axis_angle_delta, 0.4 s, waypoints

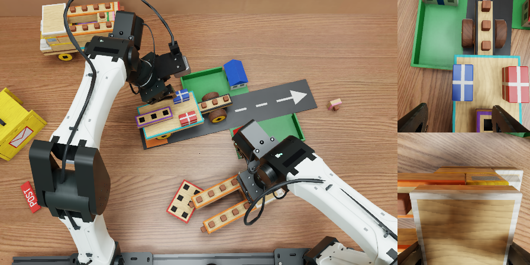R 183 -112 102, 2 1 -100, 43 -90 0, 63. L 420 102 159, 15 -49 -86, -95 -30 0, 54. Camera 31 40 899, 34 -1 -94, -2 -100 0

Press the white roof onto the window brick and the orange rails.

right position: -1.6 -1.1 -3.6; rotation: -0.57 0.82 0.00 6.7; gripper: 2.1
left position: 0.0 0.0 0.0; rotation: -0.24 -0.96 -0.16 0.1; gripper: 5.5
